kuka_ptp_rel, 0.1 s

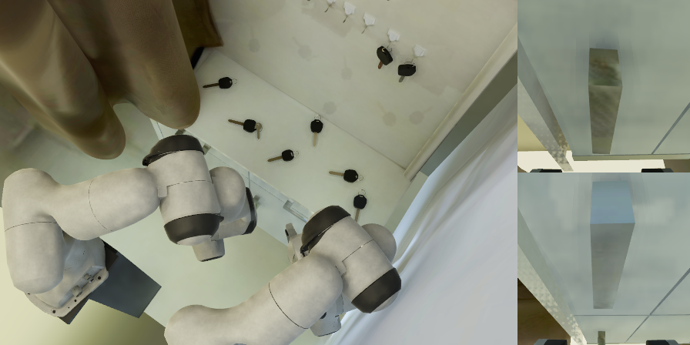R joints -17 64 -4 -132 106 83 -59, 378 -164 81, 58 82 -2, -1 -2 -100, 42. L joints -44 63 3 -126 88 94 -54, 378 178 84, 64 77 -2, -2 -1 -100, 42. Camera 45 -295 1781, 24 16 -96, 57 -82 0

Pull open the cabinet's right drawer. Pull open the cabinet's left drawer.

R: PTP_REL {A1 -0.08, A2 0.22, A3 0.09, A4 0.16, A5 0.02, A6 -0.14, A7 -0.05}
R: GRIP(42.1)
L: PTP_REL {A1 -0.07, A2 0.13, A3 0.05, A4 0.09, A5 0.00, A6 -0.17, A7 0.04}
